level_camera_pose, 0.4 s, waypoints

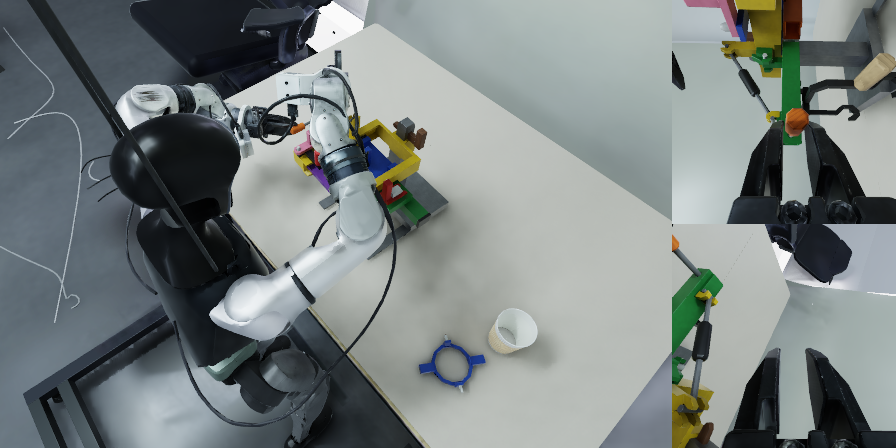R -3 502 621, 2 47 88, -2 -88 47, 16. L -92 648 637, 98 0 -18, 0 100 -1, 14. Camera 824, 0 85 52, 100 0 0
R499625405502547588498412547016 L477662409598500482500600499014

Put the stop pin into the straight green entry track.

L480662412598501482499600500000
